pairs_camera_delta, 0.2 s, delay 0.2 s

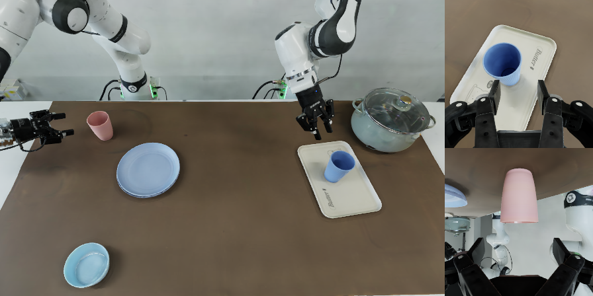R -539 -87 964, 74 -21 63, -59 -67 46, 88. L 331 -48 892, 42 87 25, -83 48 -28, 47. Camera 878, 3 -59 -81

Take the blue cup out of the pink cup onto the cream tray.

done
